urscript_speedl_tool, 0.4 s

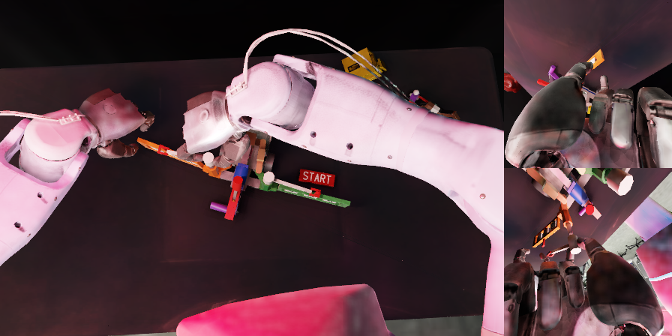R -77 760 174, -7 98 -16, 96 2 -30, 16, tips -49 -76 197, -45 -100 197, -28 -75 101, -8 -76 93, 11 -84 84. L -226 840 238, 3 100 1, 37 -1 93, 27, tips -48 77 195, -46 114 194, -28 79 97, -7 80 91, 12 87 82. Camera 946, 0 98 20, 100 0 0

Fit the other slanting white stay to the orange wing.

speedl(in_tool([0.000, 0.000, 0.000, 0.00, 0.00, 0.00]), a=5) # right
rq_move(255) # right
set_thumb([0.000, 0.000, 0.000]) # right
set_index([0.000, 0.000, 0.000]) # right
set_middle([0.000, 0.000, 0.000]) # right
set_ring([0.000, 0.000, 0.000]) # right
set_little([0.000, 0.000, 0.000]) # right
speedl(in_tool([0.003, 0.003, 0.004, 0.00, 0.00, 0.00]), a=5) # left
rq_move(186) # left
set_thumb([0.000, 0.000, 0.000]) # left
set_index([0.000, 0.000, 0.000]) # left
set_middle([0.000, 0.000, 0.000]) # left
set_ring([0.000, 0.000, 0.000]) # left
set_little([0.000, 0.000, 0.000]) # left
